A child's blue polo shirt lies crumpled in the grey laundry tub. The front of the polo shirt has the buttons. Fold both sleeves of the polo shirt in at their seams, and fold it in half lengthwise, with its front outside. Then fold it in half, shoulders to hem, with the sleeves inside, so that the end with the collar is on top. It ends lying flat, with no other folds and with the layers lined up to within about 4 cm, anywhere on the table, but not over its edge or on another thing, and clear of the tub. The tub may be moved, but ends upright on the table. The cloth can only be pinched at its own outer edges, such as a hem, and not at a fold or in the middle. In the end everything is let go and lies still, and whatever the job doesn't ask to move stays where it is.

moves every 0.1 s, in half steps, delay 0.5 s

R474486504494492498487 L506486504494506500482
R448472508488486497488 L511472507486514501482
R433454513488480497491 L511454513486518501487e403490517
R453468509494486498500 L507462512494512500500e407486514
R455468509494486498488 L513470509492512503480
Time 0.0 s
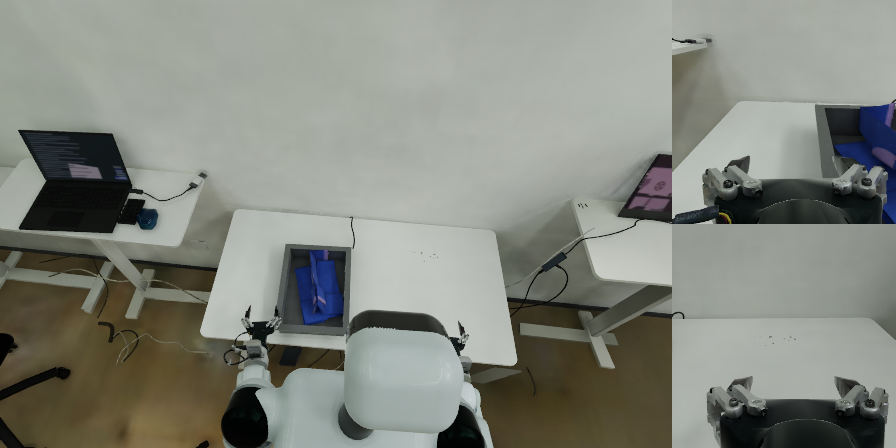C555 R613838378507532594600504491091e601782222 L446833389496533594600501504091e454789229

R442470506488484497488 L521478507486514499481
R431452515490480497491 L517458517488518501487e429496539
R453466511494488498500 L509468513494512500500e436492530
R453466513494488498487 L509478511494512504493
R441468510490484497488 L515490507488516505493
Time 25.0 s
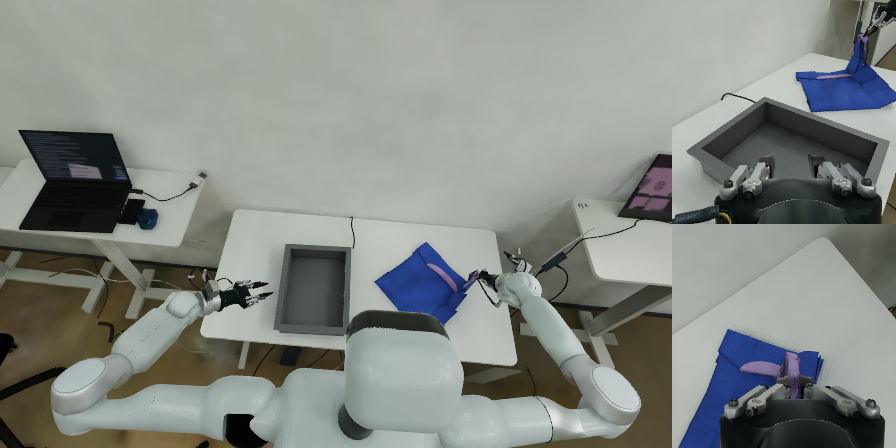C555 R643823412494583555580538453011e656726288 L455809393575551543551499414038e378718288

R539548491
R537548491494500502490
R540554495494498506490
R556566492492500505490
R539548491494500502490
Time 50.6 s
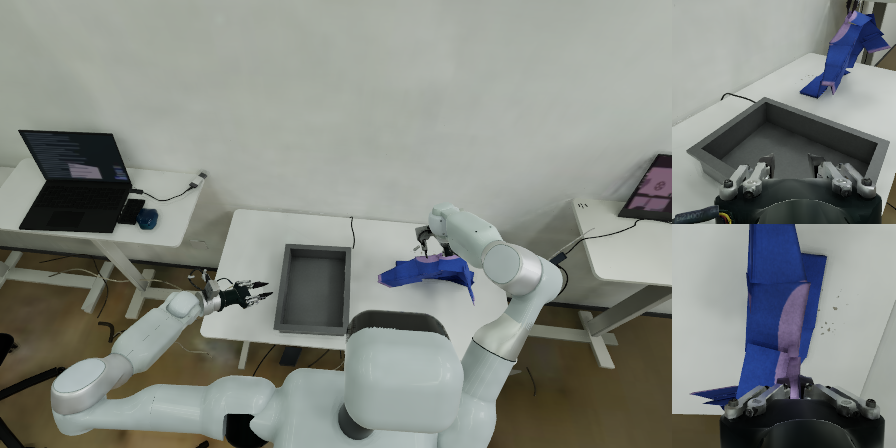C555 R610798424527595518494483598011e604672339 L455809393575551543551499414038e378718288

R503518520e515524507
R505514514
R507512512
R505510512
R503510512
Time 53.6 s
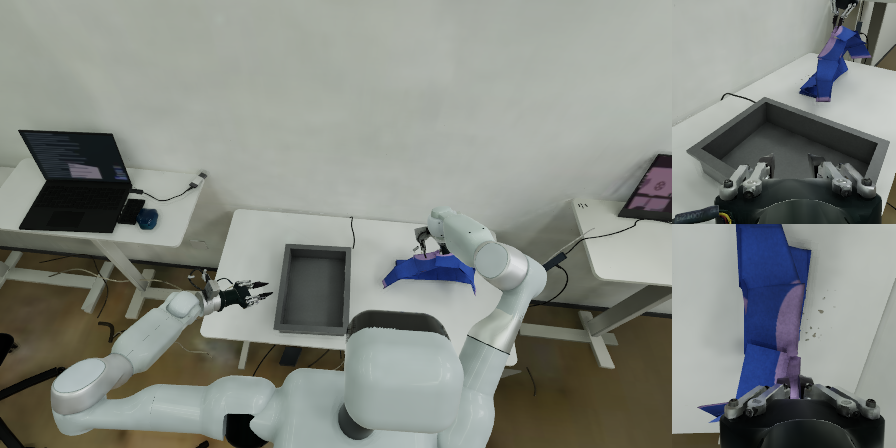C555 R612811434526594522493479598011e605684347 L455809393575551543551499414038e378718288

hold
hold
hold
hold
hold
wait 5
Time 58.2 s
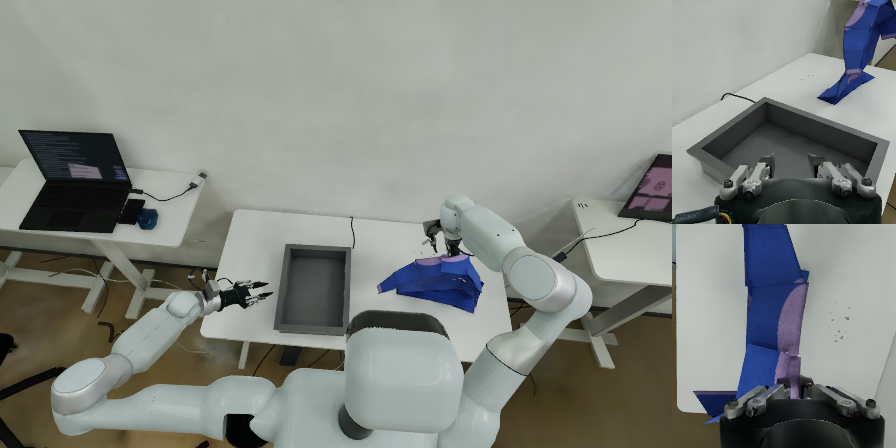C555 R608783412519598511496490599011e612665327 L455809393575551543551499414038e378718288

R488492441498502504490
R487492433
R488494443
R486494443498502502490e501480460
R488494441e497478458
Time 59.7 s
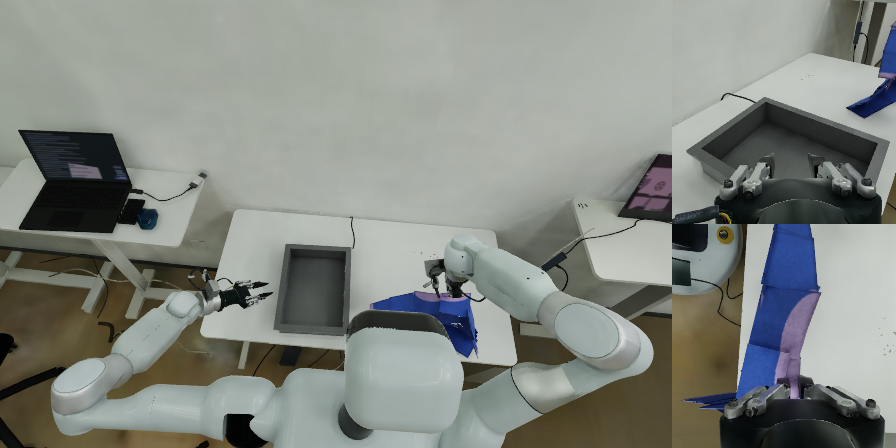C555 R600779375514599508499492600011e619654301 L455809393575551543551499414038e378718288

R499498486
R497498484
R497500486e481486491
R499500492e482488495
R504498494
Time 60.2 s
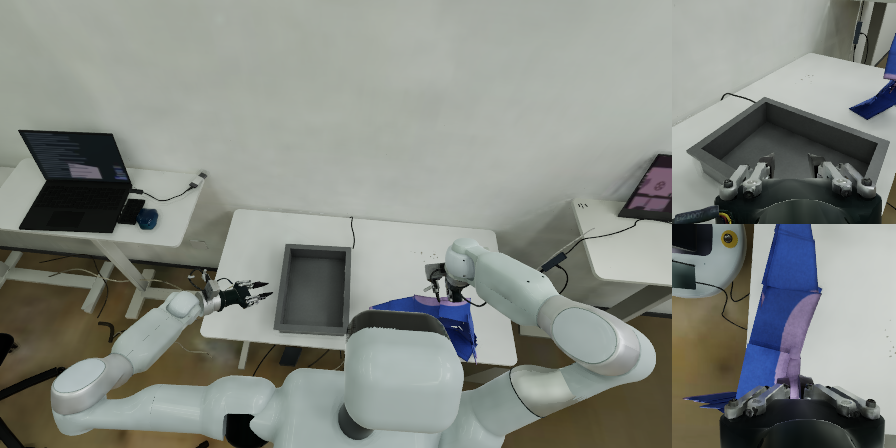C555 R599779372513599508500492600011e617651298 L455809393575551543551499414038e378718288

R500500496
R500500496
hold
hold
hold
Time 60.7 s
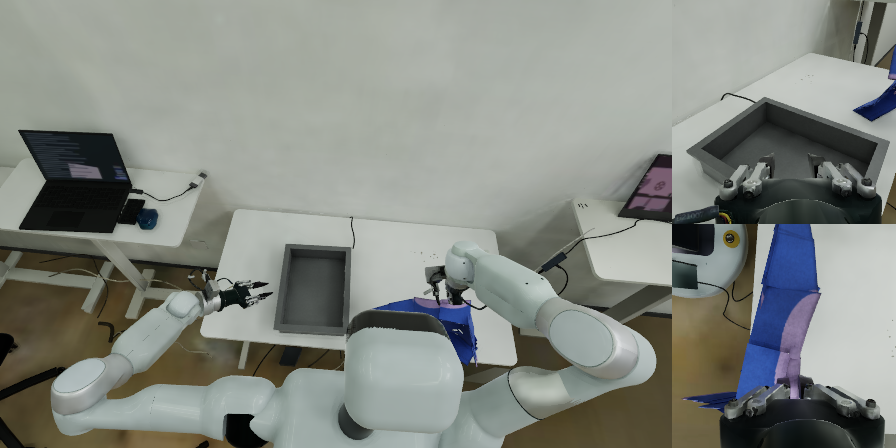C555 R599778370513599508500492600011e614650297 L455809393575551543551499414038e378718288

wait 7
R500500500500494500490
R502500500500488500490
R504498500500482500490
R506498500500478500490
R506498500500470500490
R508498497500464502490
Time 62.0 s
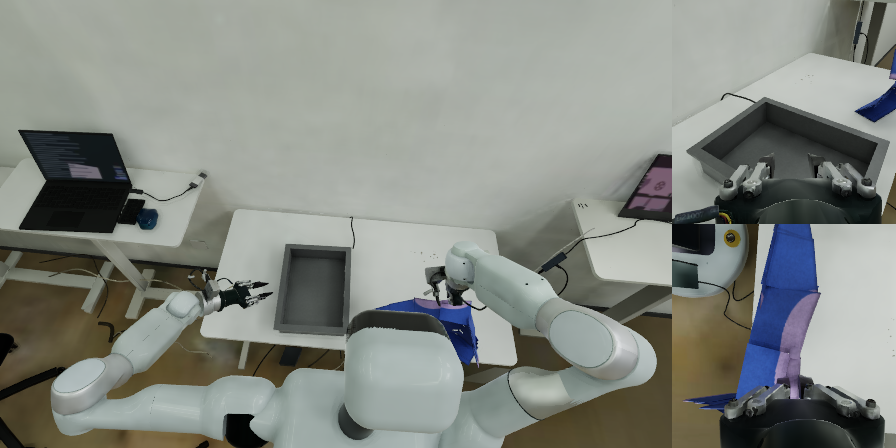C555 R599778369513599507499493600011e614649296 L455809393575551543551499414038e378718288

R511486507500480500490
R515474517
R516466531504502498490
R516464535504504498490
R513472537502504498490
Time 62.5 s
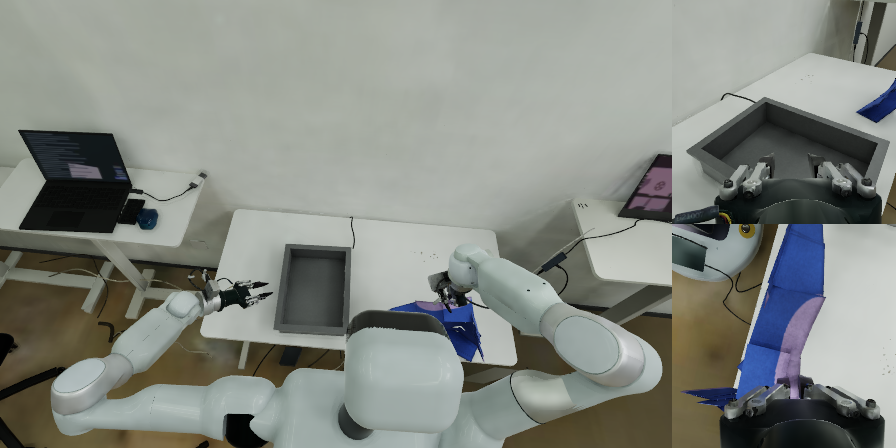C555 R600778369512599510477493597011e615649294 L455809393575551543551499414038e378718288

R513478541502506498490
R511488543502506498490
R509492547502506498490
R509494547502506498490
R509496547502506496490
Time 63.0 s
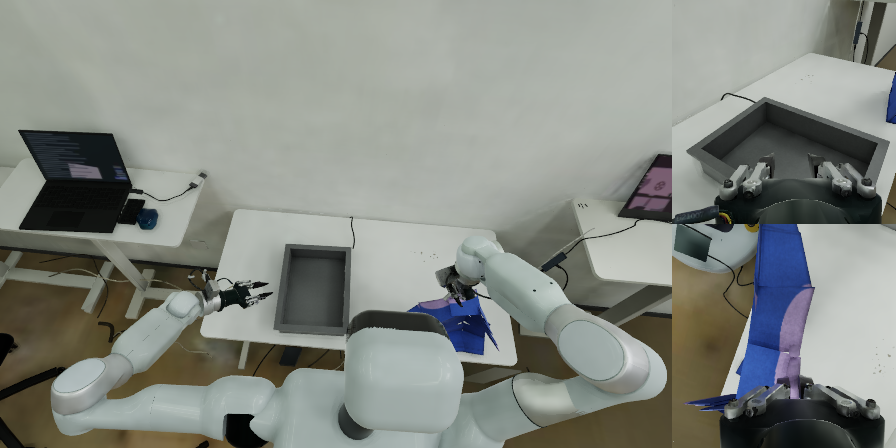C555 R604772373513599510474493596011e615649292 L455809393575551543551499414038e378718288

R509498545502506496490
R509500545500506498490e499514538
R509504547502504498490e503516540
R507512550504504498490
R505518544
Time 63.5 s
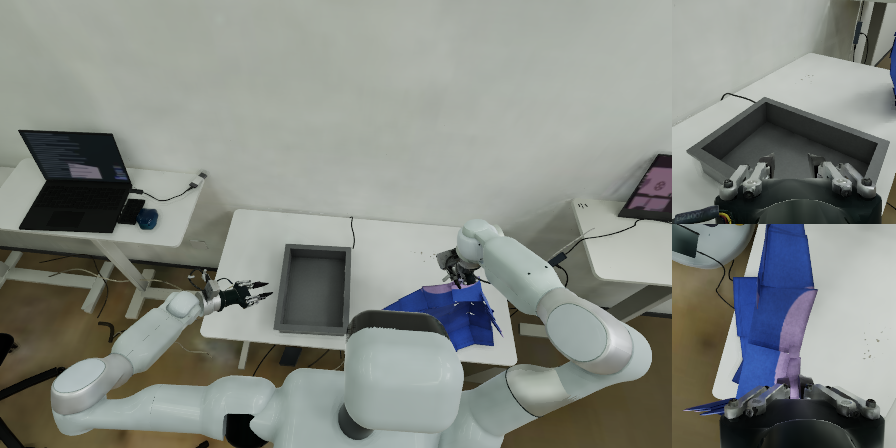C555 R606769383515598510479493597011e613650299 L455809393575551543551499414038e378718288

R502518536502502498490
R502516530
R501510518
R501506518
R499506518502500498490
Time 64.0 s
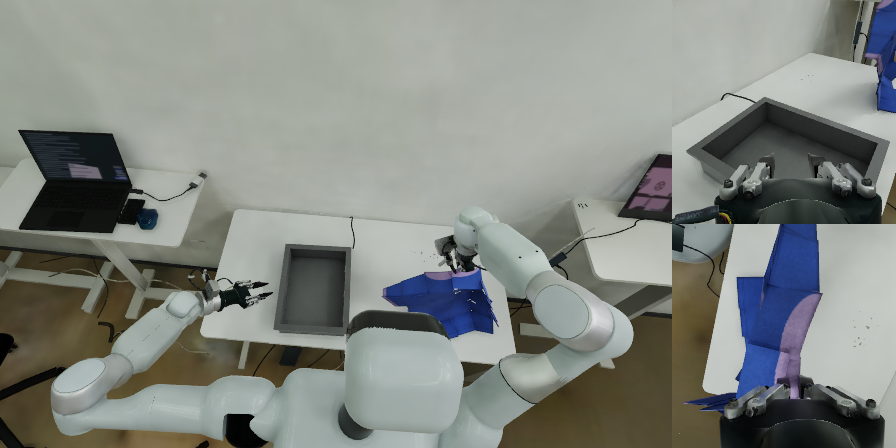C555 R609771394518598511483492598011e611652308 L455809393575551543551499414038e378718288

R499508520
R499508518
R501508518
R501508518502500498490
R501504514
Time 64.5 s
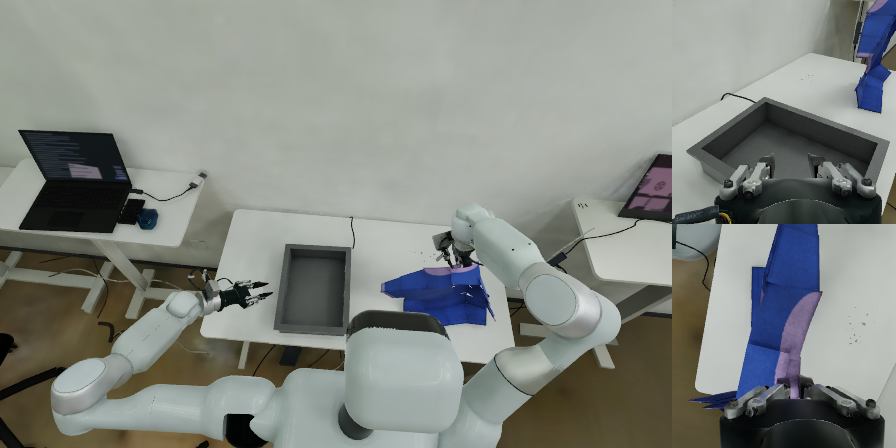C555 R609774399519598511484492598011e610654314 L455809393575551543551499414038e378718288

R499500510e506506504
R500498506
R498500504
hold
hold
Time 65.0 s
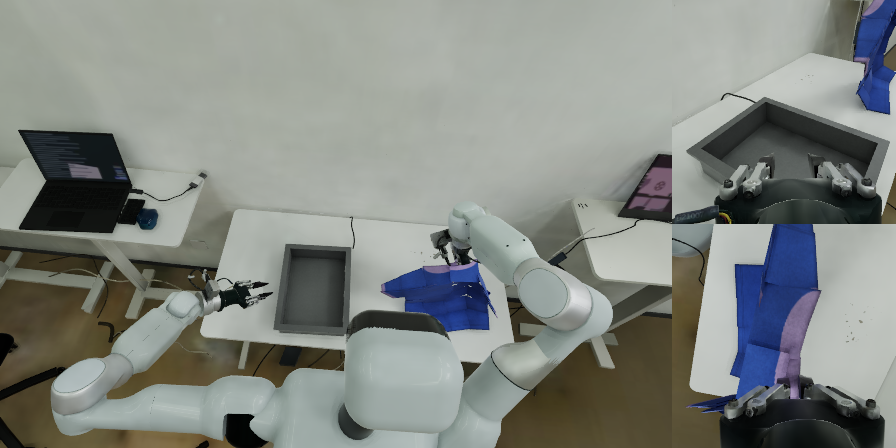C555 R610776402520597511484492598011e609655317 L455809393575551543551499414038e378718288

hold
hold
hold
hold
hold
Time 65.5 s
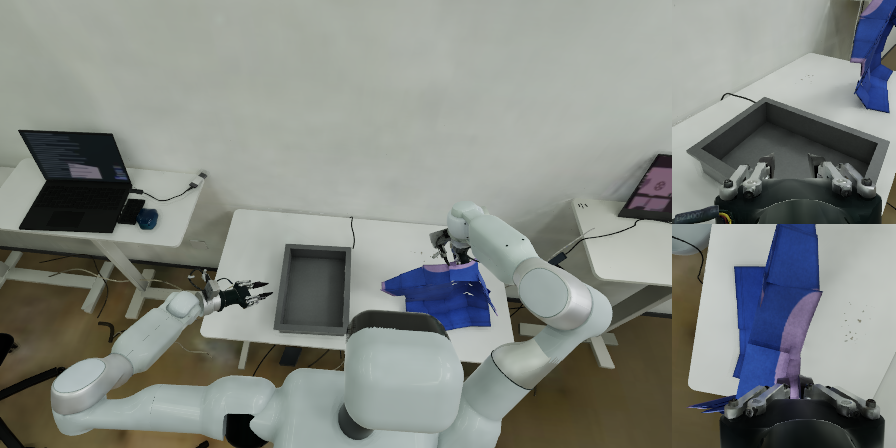C555 R610776402521597512483492598011e610656317 L455809393575551543551499414038e378718288

hold
hold
hold
hold
hold
hold
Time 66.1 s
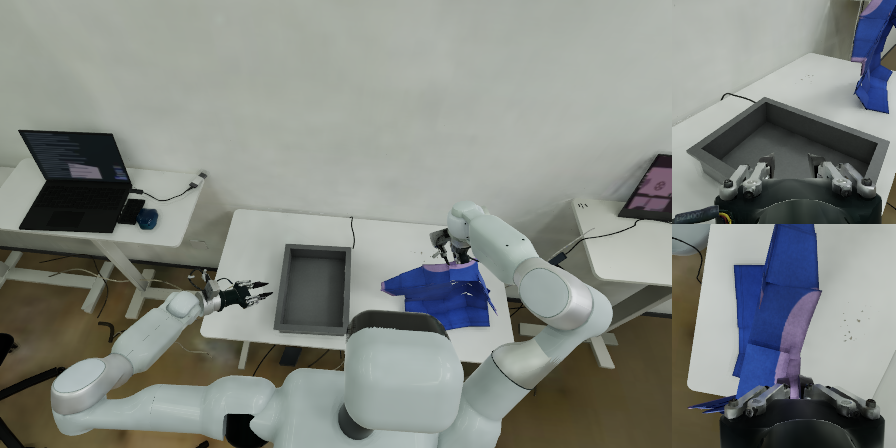C555 R610776403520597512484491598011e610656317 L455809393575551543551499414038e378718288

hold
R503504508
R505510518502498502490
R508516528502496502490
R508518534502496500490
R511524547504494500490
R512530555504492500490
R514534557502492502490
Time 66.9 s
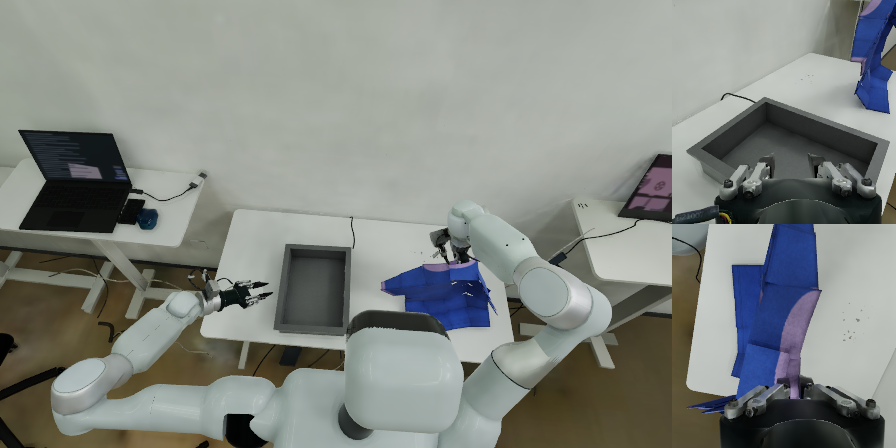C555 R610776404520597512483491598011e610657318 L455809393575551543551499414038e378718288

R512534557502492502490e507540542
R512536559504492500490
R508540558504492502490
R508546556504494502490
R504550556506494500490
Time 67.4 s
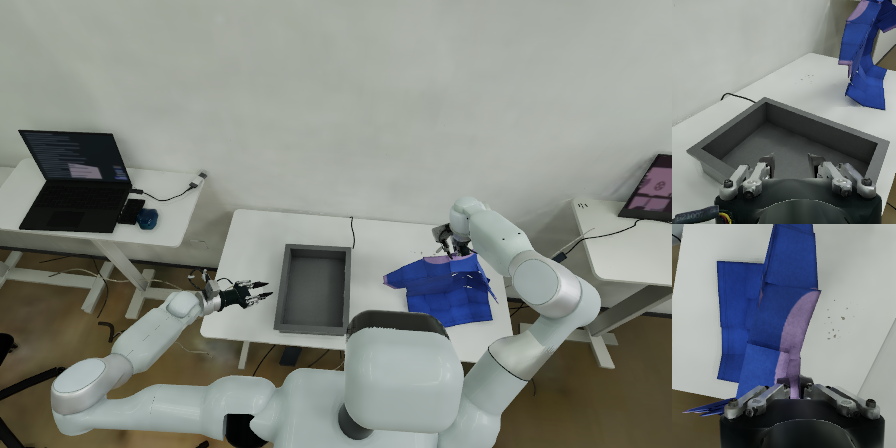C555 R613781415519597516479488597011e611662325 L455809393575551543551499414038e378718288

R499540538504494500490
R497542536504494502490e504538526
R497544548508494501490e504546530
R497542536504496502490
R498546534504496502490
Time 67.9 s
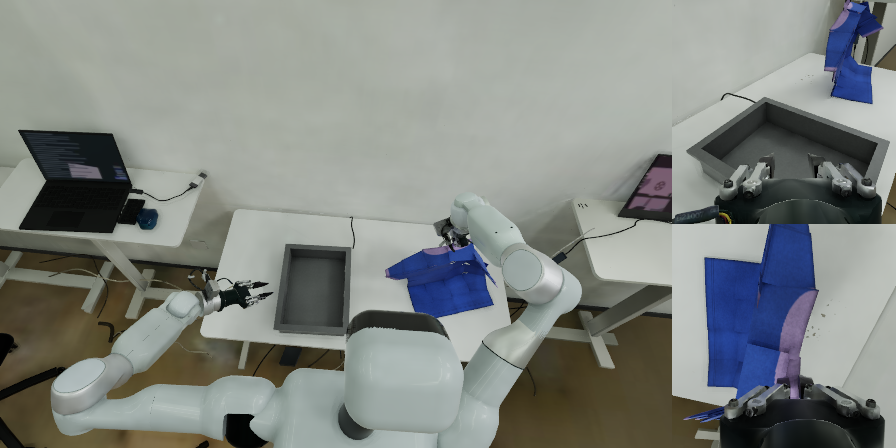C555 R616790430517596522473483595011e611672335 L455809393575551543551499414038e378718288

R497548548508494501490
R496544534504496500490
R494546532506496502490
R491550547510492505490
R494546532508494505490
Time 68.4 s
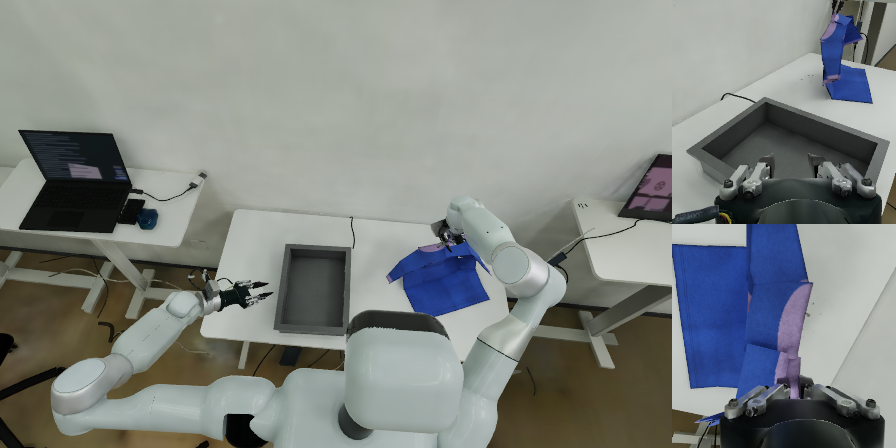C555 R616800440515595528469478592011e611681342 L455809393575551543551499414038e378718288

R498548530508496505490
R495552540510494505490
R500548530508496503490
R496550528508496505490e509554511
R491554539511492507490e507564512
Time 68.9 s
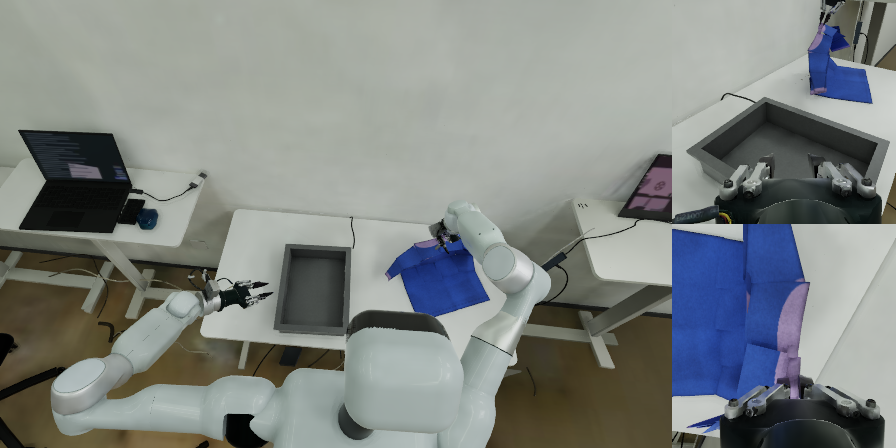C555 R616811451511593536465470589011e610692347 L455809393575551543551499414038e378718288

R496550528508496505490
R500554524508498505490
R494556534513496507490
R493546521508496505490
R491548515506496506490
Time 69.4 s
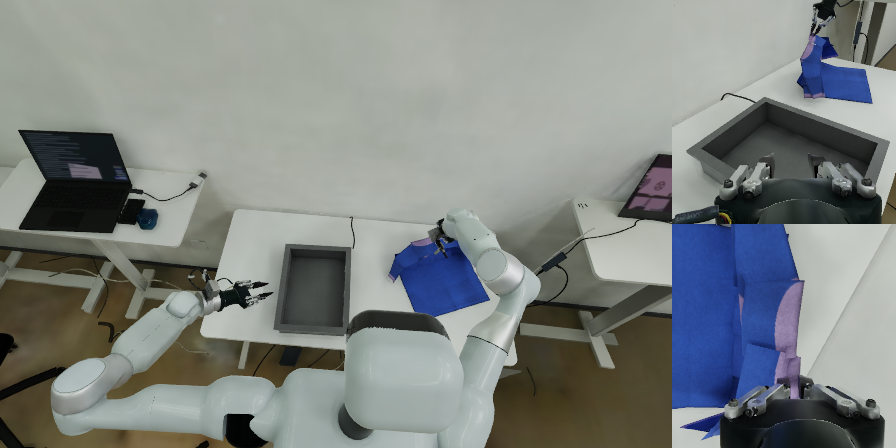C555 R615822460505589545463460584011e611703351 L455809393575551543551499414038e378718288

R490542525508496505490
R493548519508498505490
R491532509
R493524509502498502490
R491520515504498504490
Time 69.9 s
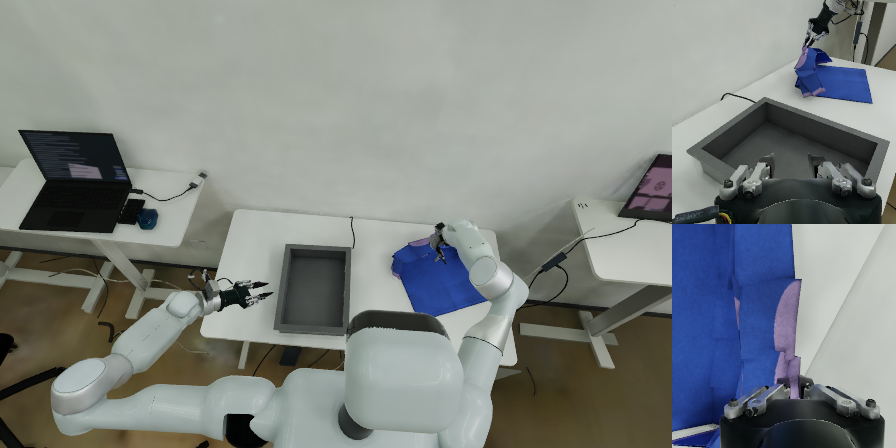C555 R615833467500585553463451579011e611716353 L455809393575551543551499414038e378718288

R489524511504498504490
R490524507504498502490
R490518507
R490516507502498502490
R491514509502498504490e500526496
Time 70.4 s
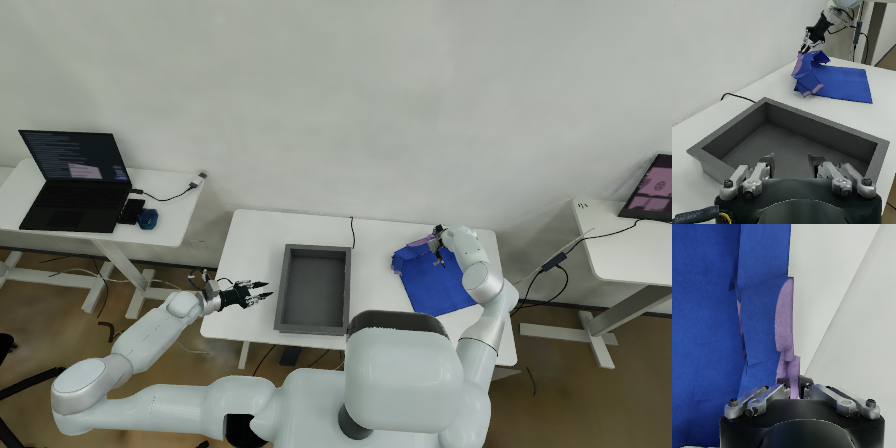C555 R615841472496582557464445575011e609726354 L455809393575551543551499414038e378718288

R490516507502498504490
R494512502
R498508500
R494502502
R492500501
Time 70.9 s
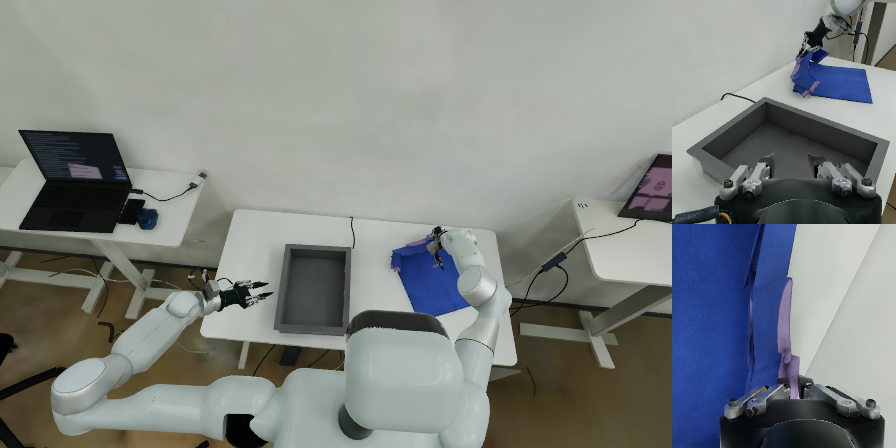C555 R614845474495580560463442573011e608732354 L455809393575551543551499414038e378718288

R490502499
R490502499
R492500501
R494500500
hold
